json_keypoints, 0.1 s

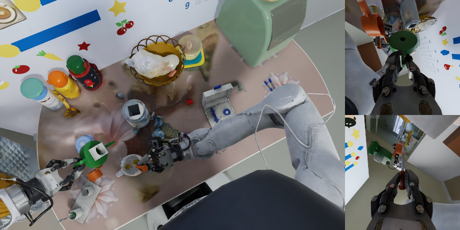R 286 66 176, 23 96 16, -84 28 -46, 11. L 379 200 281, 13 -81 -58, 97 -3 25, 8. Camera 213 -20 914, 22 -14 -97, -54 -84 0
{"right": {"points": [258.0, -48.8, 156.5, 298.7, 62.1, 182.8, 272.4, 70.8, 168.4]}, "left": {"points": [363.7, 296.7, 350.1, 392.7, 199.5, 284.3, 365.2, 200.3, 277.2]}}

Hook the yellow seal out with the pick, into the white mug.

{"right": {"points": [258.3, -47.9, 155.2, 288.0, 66.8, 177.0, 272.5, 71.3, 165.1]}, "left": {"points": [363.5, 296.8, 350.0, 388.5, 199.8, 283.1, 369.1, 200.3, 278.1]}}
